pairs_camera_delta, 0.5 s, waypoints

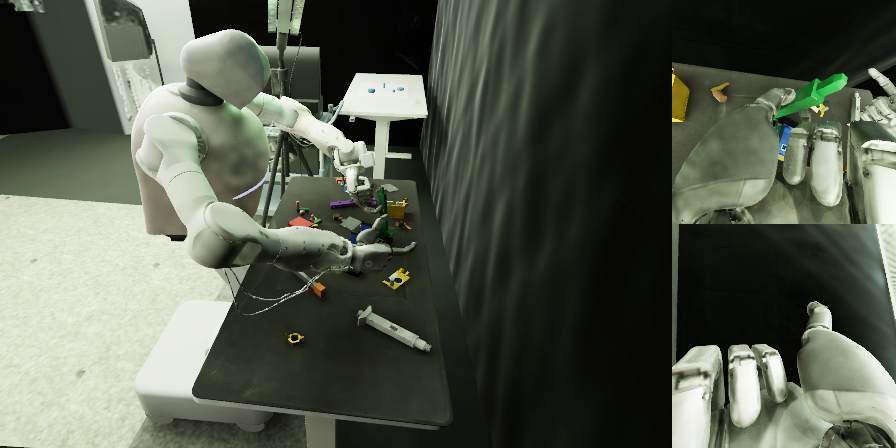R 170 26 1139, 61 -51 60, -68 -73 8, 95, tips -67 -41 197, -71 -154 195, -28 -80 96, -7 -84 89, 10 -90 78. L 157 -65 1330, 84 47 -27, -54 67 -51, 15, tips -40 82 191, -40 105 191, -26 77 97, -6 79 93, 13 85 83. Camera 816, 0 -85 -53

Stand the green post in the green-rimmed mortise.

R: grip=+1 index index_x=+0 index_y=+0 index_z=+0 | L: position x=+0 y=-1 z=-4 rotation rx=-0.8 ry=-3.6 rz=+5.5 grip=-15 index index_x=+0 index_y=+0 index_z=+0 little little_x=+0 little_y=+0 little_z=+0
